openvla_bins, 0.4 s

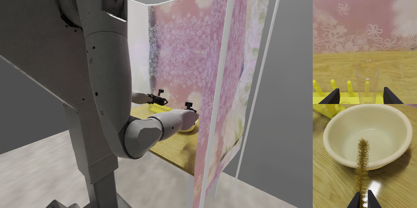R 193 104 1010, 8 20 98, 98 15 -11, 8. L 80 -20 1392, 71 12 70, 65 27 -71, 44. Base. Camera 610, 0 -94 -34

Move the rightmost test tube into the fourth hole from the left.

128 128 128 128 128 128 0 137 128 130 126 128 125 69 128 128 128
